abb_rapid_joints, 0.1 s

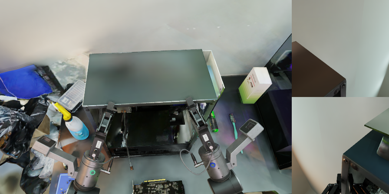R joints -20 31 -17 -135 93 -14 17, 375 -94 435, 72 39 57, 62 -1 -78, 12. L joints 19 34 18 -136 -96 -14 -20, 375 103 434, 72 -39 57, -62 0 78, 12. Camera 138 32 878, 50 -3 -86, -6 -100 0
T_ROB_R: MoveAbsJ [-19.7,31.1,-17.3,-134.7,92.7,-14.0,17.2], vmax, fine, tool0;
T_ROB_R: g_MoveTo 12.4;
T_ROB_L: MoveAbsJ [19.3,33.9,18.0,-135.8,-96.3,-14.1,-19.6], vmax, fine, tool0;
T_ROB_L: g_MoveTo 11.8;

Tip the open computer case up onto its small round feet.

T_ROB_R: MoveAbsJ [-21.5,31.0,-17.6,-134.7,92.3,-14.6,18.8], vmax, fine, tool0;
T_ROB_R: g_MoveTo 0.0;
T_ROB_L: MoveAbsJ [21.3,33.9,18.1,-135.7,-95.9,-15.0,-20.9], vmax, fine, tool0;
T_ROB_L: g_MoveTo 0.0;
